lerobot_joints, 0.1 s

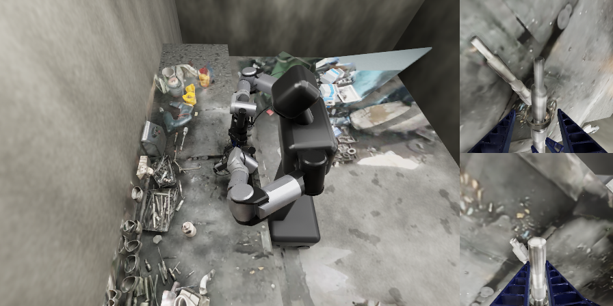R joints -67 -59 52 -134 -78 94 132, 276 -116 79, 4 4 -100, -71 71 0, 19. L joints 89 166 89 -128 45 39 -69, 319 -69 71, 30 -57 -77, 56 -55 62, 51. Camera 292 610 1080, 1 -57 -82, -100 -3 0
{"right_j1.pos": -67.5, "right_j2.pos": -59.4, "right_j3.pos": 51.6, "right_j4.pos": -134.1, "right_j5.pos": -78.0, "right_j6.pos": 93.5, "right_j7.pos": 132.2, "right_grip.pos": 18, "left_j1.pos": 89.1, "left_j2.pos": 166.1, "left_j3.pos": 88.6, "left_j4.pos": -127.7, "left_j5.pos": 45.1, "left_j6.pos": 39.4, "left_j7.pos": -68.9, "left_grip.pos": 49}

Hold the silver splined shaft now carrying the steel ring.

{"right_j1.pos": -67.5, "right_j2.pos": -59.4, "right_j3.pos": 51.6, "right_j4.pos": -134.1, "right_j5.pos": -78.0, "right_j6.pos": 93.5, "right_j7.pos": 132.2, "right_grip.pos": 0, "left_j1.pos": 87.6, "left_j2.pos": 162.9, "left_j3.pos": 88.7, "left_j4.pos": -130.4, "left_j5.pos": 47.2, "left_j6.pos": 39.1, "left_j7.pos": -68.2, "left_grip.pos": 51}
